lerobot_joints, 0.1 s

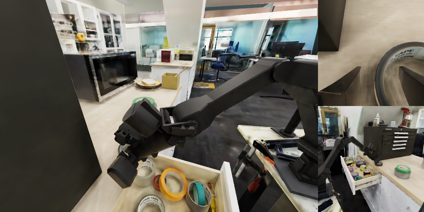R joints 21 129 93 -8 16 15, 565 166 23, 74 -1 -67, -1 -100 0, 40. Camera 381 383 334, 27 -85 -45, -95 -31 1
{"j1.pos": 21.0, "j2.pos": 128.8, "j3.pos": 92.8, "j4.pos": -8.0, "j5.pos": 15.9, "j6.pos": 15.0, "grip.pos": 47}

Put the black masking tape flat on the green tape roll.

{"j1.pos": 21.0, "j2.pos": 128.8, "j3.pos": 92.8, "j4.pos": -8.0, "j5.pos": 15.9, "j6.pos": 15.0, "grip.pos": 44}
